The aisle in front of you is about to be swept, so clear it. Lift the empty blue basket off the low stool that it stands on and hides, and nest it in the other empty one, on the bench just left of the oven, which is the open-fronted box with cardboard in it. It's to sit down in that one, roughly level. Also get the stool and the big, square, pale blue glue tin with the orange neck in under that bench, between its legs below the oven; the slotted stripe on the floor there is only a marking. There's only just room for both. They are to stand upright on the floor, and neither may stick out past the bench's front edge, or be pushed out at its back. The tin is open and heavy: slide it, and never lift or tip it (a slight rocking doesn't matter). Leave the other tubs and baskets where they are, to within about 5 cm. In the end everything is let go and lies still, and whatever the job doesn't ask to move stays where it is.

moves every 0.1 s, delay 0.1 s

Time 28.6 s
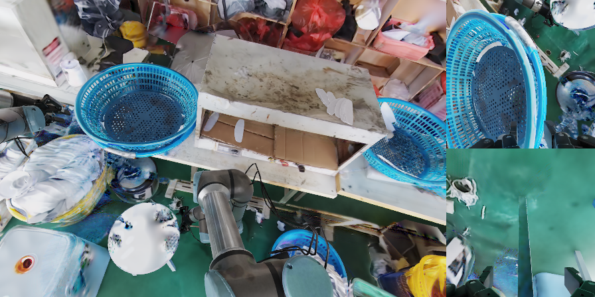C556 R477854342444583498512505401088 L373688397553575540440566455036

hold
hold
hold
hold
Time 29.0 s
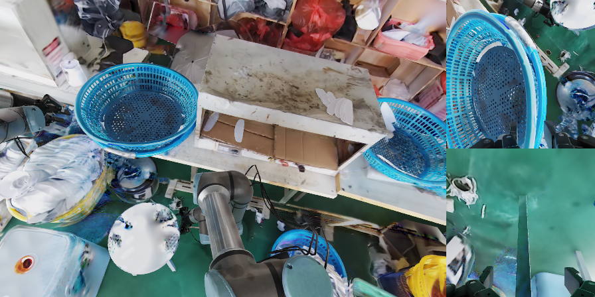C556 R477855342444583498512506401088 L373688397553575540440566455036

hold
R495503501499500500468
R490506501499499500468
R485510500499499500468
R481512499
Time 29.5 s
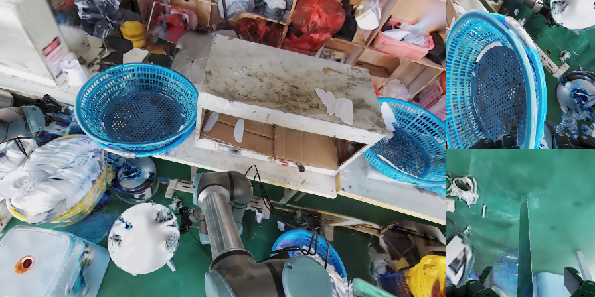C556 R476855342444583498512506401083 L373688397553575540440566455036

R480513499500499499478
R482512499500499499493
R482512499
R482512499
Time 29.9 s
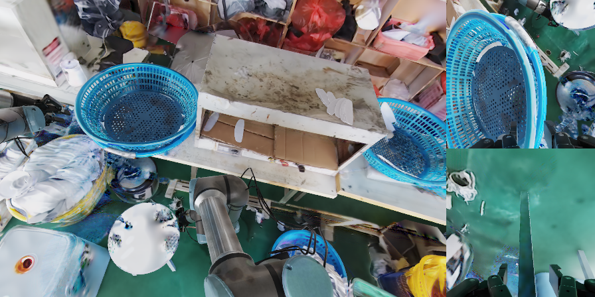C556 R471858342444583498513506401056 L373688397553575540440566455036

R482512499
R482511499
R483511499
R485510499
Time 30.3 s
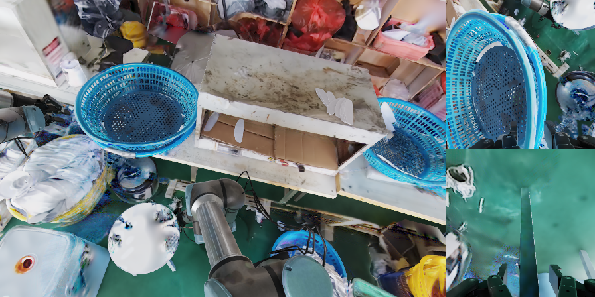C556 R467861343444583498513506401056 L373688397553575540440566455036

R486509499
R488508499
R492505499
R495503499
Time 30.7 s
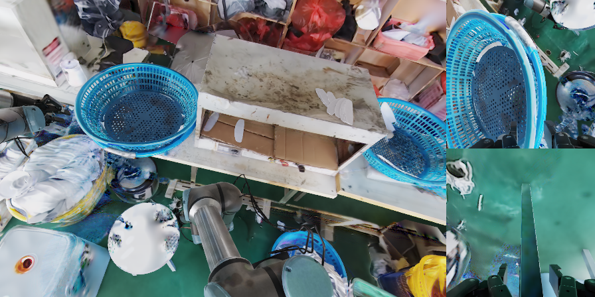C556 R463863343444583498513506401056 L373688397553575540440566455036

R497500499499500500460
R499499499499500500460
R499497499499500500460
R499495499
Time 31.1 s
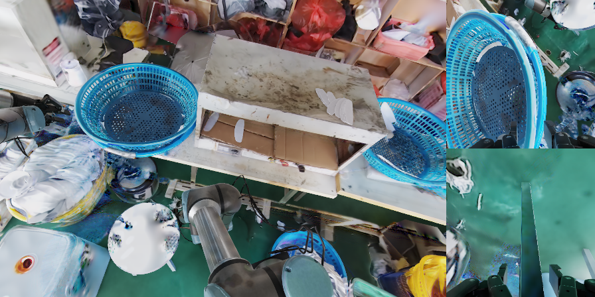C556 R463863342444583497513506401051 L373688397553575540440566455036

R499494500500500500460
R499493501500500500469
R499489501500500500476
R498485502500500500476
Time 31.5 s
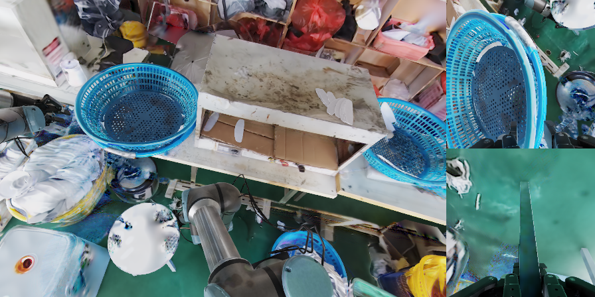C556 R463863342444583497513505401024 L373688397553575540440566455036

R498483503500500500476
R498481503
R498485503
R498489503
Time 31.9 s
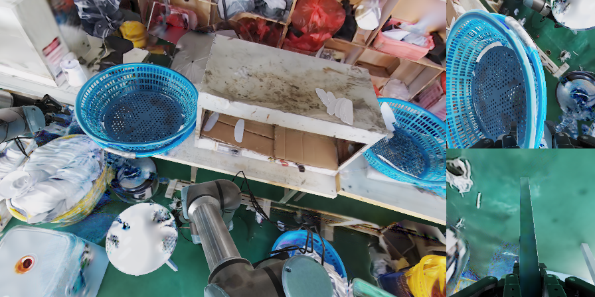C556 R463859341445583497513505401024 L373688397553575540440566455036

R498493503
R498495503
R498496503
R498497503
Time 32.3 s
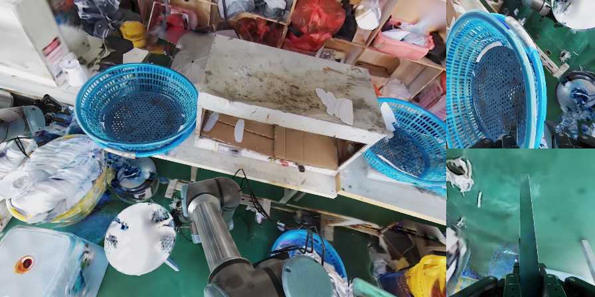C556 R463858342445583497513505401024 L373688397553575540440566455036

R499498502
hold
hold
hold
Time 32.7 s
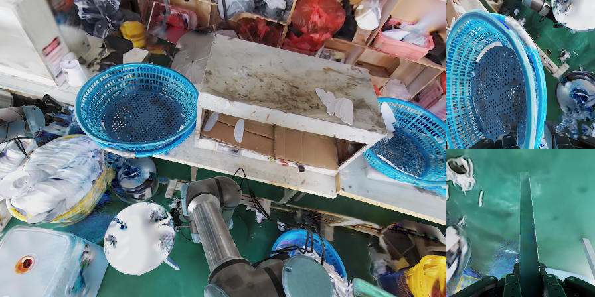C556 R463857342444583497513505401024 L373688397553575540440566455036

hold
R503501502
R512501509500502500490
R525502520500505500490
R543503532500509500490
R563503544500513499490
R583504553500517499490
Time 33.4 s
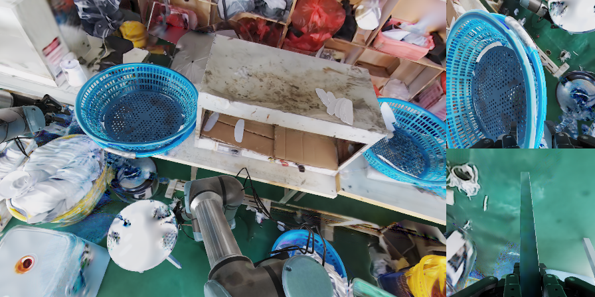C556 R468857347444583499510505401023 L373688397553575540440566455036

R603504558500521499490
R621504560500524499490
R598503546500519499490
R609503542500521499490
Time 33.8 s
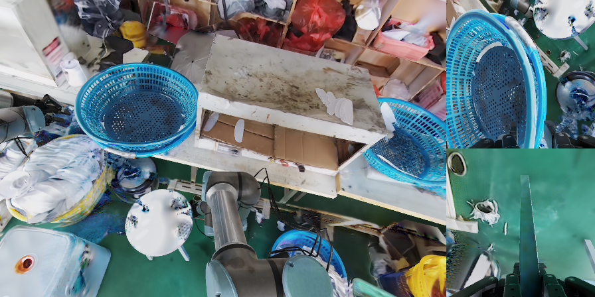C556 R490858360445583508494505400024 L373688397553575540440566455036

R620503537500523499490
R598503527500518500490
R615502524500521500490
R627502517500524500490
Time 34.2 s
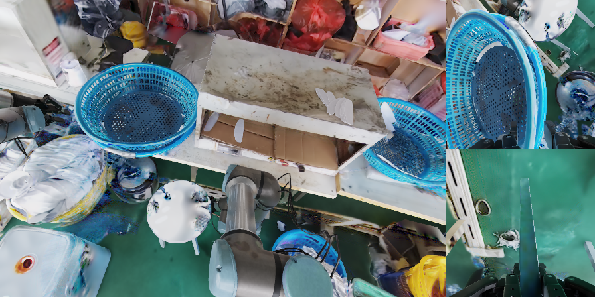C556 R516858369448583517477506403024 L373688397553575540440566455036

R604502510499519500490
R618502504499522500490
R626502495499524500490
R601501493500520500490
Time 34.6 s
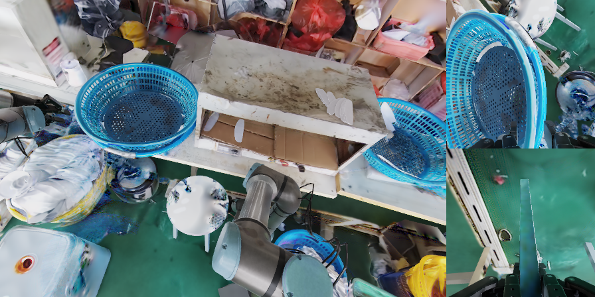C556 R543859373451583526460505408024 L373688397553575540440566455036

R500500500500500500490
R500500500
R484500501500497500490
R482500500500497500490
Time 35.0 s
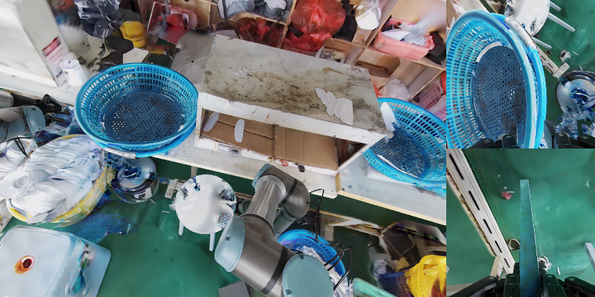C556 R549859373453583529456506410024 L373688397553575540440566455036

R489501498
R494501498
R496501497
R497502497
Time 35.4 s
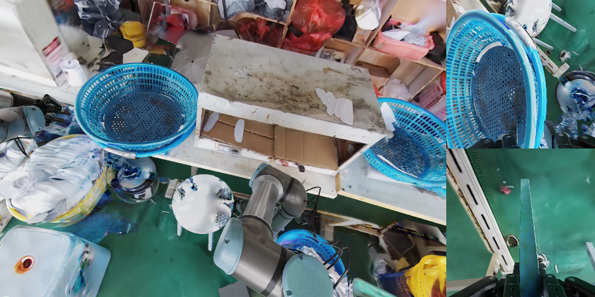C556 R547858374453583528457506410024 L373688397553575540440566455036

R498502497
R498502497
R504502496
R510502495499501501490
R513502495
R517502495
R520502496499502501490
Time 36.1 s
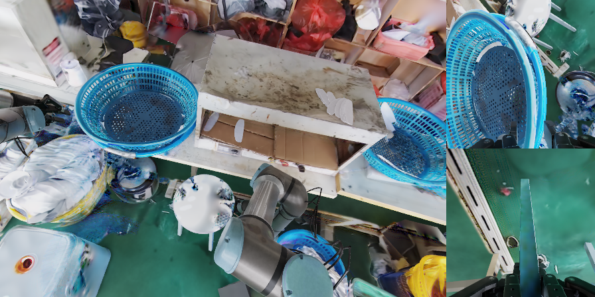C556 R549859373452583528457506410024 L373688397553575540440566455036

R519501497
R521501497500503500490
R522500498
R524500498500503500490
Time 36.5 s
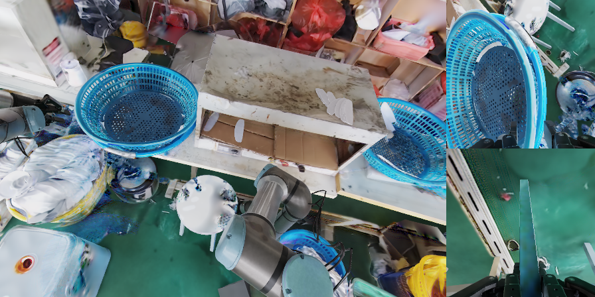C556 R554859372452583529455505411024 L373688397553575540440566455036

R525500499
R526500499500503500490
R526500498
R526500498500503500490
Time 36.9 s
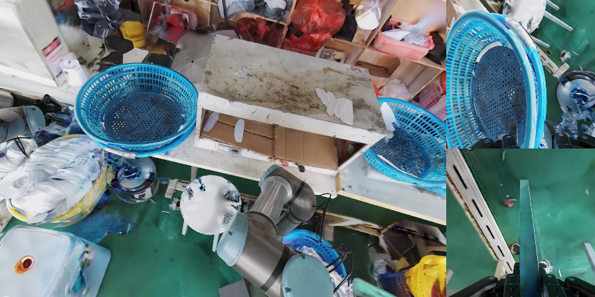C556 R559859372453583530454505412024 L373688397553575540440566455036

R526500498500503500490
R526500498500504500490
R526500498500504500490
R526500498500504500490
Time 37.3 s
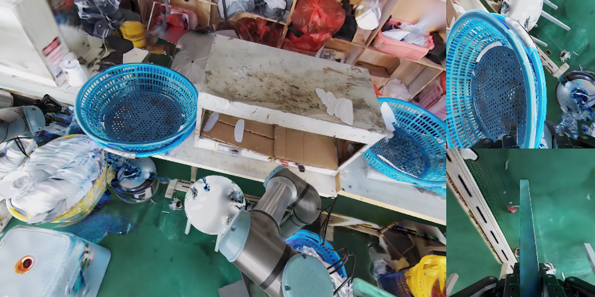C556 R565859371454583531451505413024 L373688397553575540440566455036

R527500498500504500490
R527501498500503500490
R527501498500503500490
R527501498500503500490
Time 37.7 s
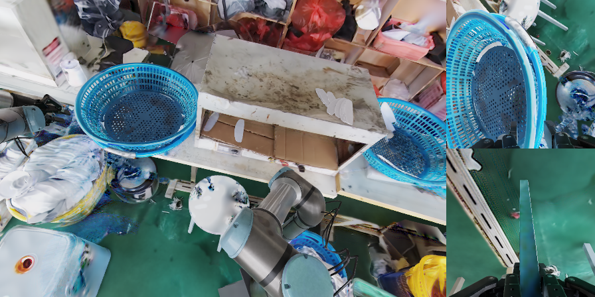C556 R570859370454583532449505414024 L373688397553575540440566455036

R527500498500504500490
R527500498500504500490
R527500498500504500490
R527500498500504500490
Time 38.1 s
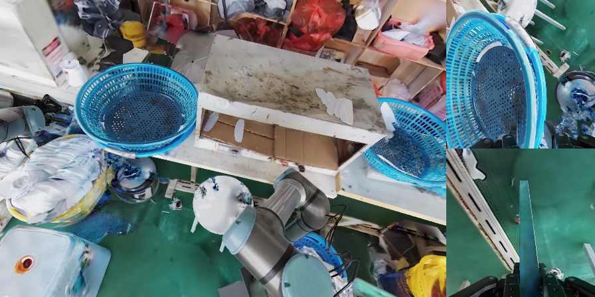C556 R577860370455583534446505416024 L373688397553575540440566455036

R526500498500504500490
R526500498500505500490
R527500498500505500490
R527500497500505500490
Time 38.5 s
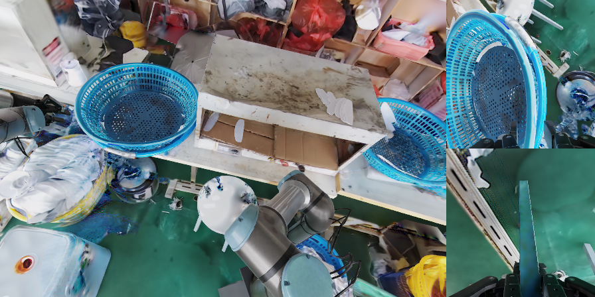C556 R582860369456583535443505418024 L373688397553575540440566455036

R527500497500505500490
R527500497500505500490
R527499497500505500490
R527499497500505500490
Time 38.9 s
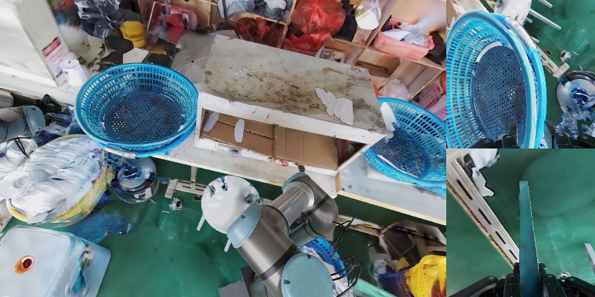C556 R588860368458583537440505420024 L373688397553575540440566455036

R527499498500505500490
R527499498500505499490
R527499498500505499490
R527499497500506499490
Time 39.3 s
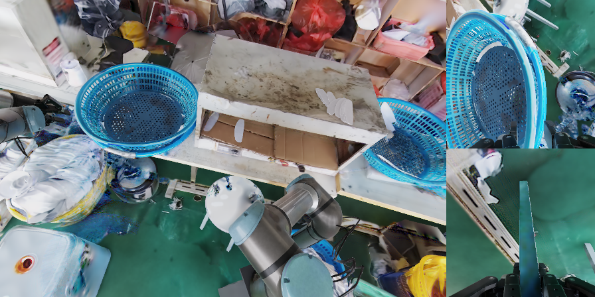C556 R594860367459583539437505423024 L373688397553575540440566455036

R527499497500506500490
R528499497500506500490
R528499497500506500490
R527499497500506500490
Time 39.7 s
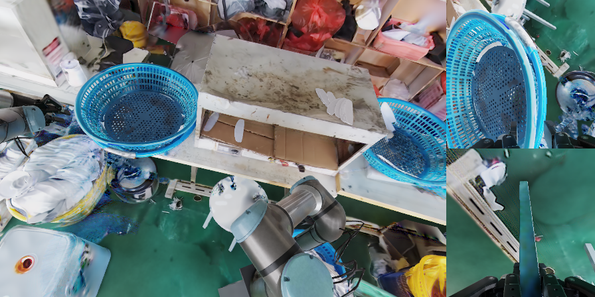C556 R600860367461583540433505426024 L373688397553575540440566455036

R527500497500507500490
R527500496500507500490
R527499496500508500490
R527499496500508500490
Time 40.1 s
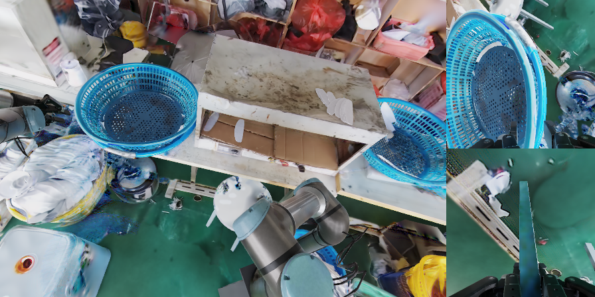C556 R606860366463583542429505429024 L373688397553575540440566455036

R526500496500508500490
R526500495500508500490
R526500495500509500490
R525500494500509500490
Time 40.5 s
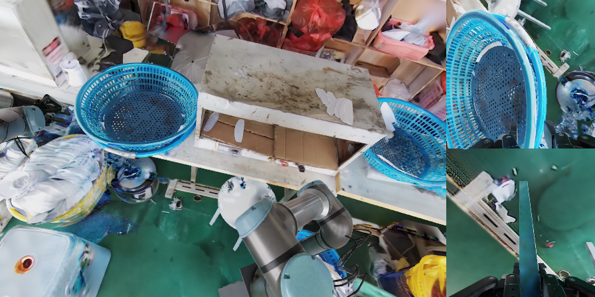C556 R612859365466583545425505434024 L373688397553575540440566455036

R525500494500509500490
R525500494500509500490
R525500494500510500490
R525500494500511500490
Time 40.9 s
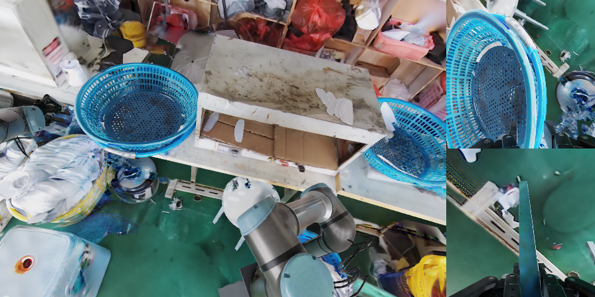C556 R618859364469583547420505440024 L373688397553575540440566455036

R525501494500511500490
R525501494500512500490
R525501494500512500490
R519500495500509499490
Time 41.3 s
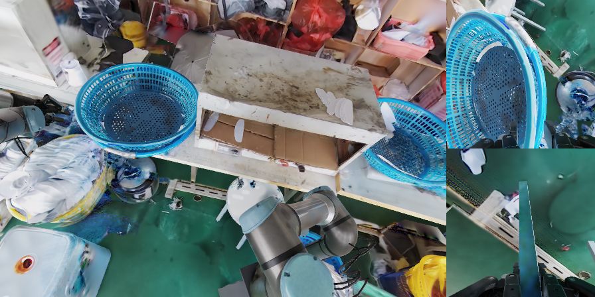C556 R625859362474583550415505448024 L373688397553575540440566455036

R518500495500509499490
R517500495500510500490
R518500495500511500490
R518500495500511500490
